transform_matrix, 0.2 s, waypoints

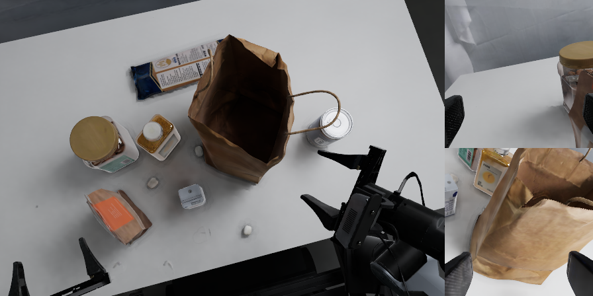R 199 -159 264, 62 52 -59, 78 -49 39, 76. L 182 323 206, 98 13 -13, 9 -96 -25, 100. Camera 204 15 791, 16 -6 -99, -25 -97 2
right matrix: 0.088 0.779 0.620 0.199 0.695 -0.494 0.522 -0.159 0.713 0.385 -0.585 0.264; gripper: 0.076
left matrix: 0.159 0.094 0.983 0.182 -0.234 -0.963 0.130 0.323 0.959 -0.251 -0.131 0.206; gripper: 0.100

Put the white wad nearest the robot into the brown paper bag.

right matrix: 0.002 0.872 0.489 0.188 0.779 -0.308 0.546 -0.136 0.627 0.380 -0.680 0.248; gripper: 0.070
